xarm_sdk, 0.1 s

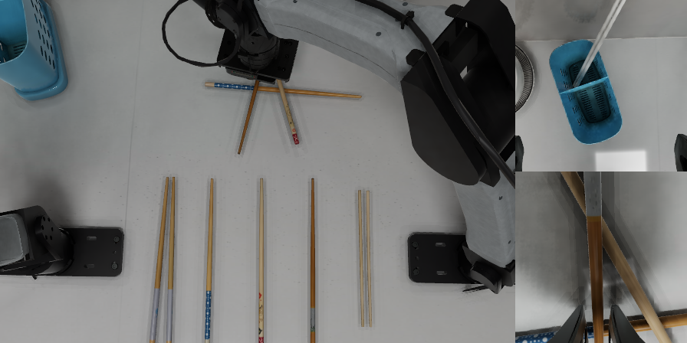R 277 14 21, 3 -1 -100, -23 -97 0, 17. L 278 352 294, 45 -2 -89, -2 -100 1, 98. Camera -2 6 712, 18 1 -98, 2 -100 -1
right.set_servo_cartesian([277.1, 14.4, 20.6, -180.0, -1.7, -13.1])
right.set_gripper_position(147)
left.set_servo_cartesian([278.0, 352.4, 294.3, 179.4, -26.6, -0.9])
left.set_gripper_position(850)

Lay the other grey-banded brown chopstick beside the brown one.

right.set_servo_cartesian([276.5, 14.4, 18.8, -180.0, -1.6, -13.0])
right.set_gripper_position(157)
left.set_servo_cartesian([277.8, 352.5, 294.4, 179.4, -26.6, -0.9])
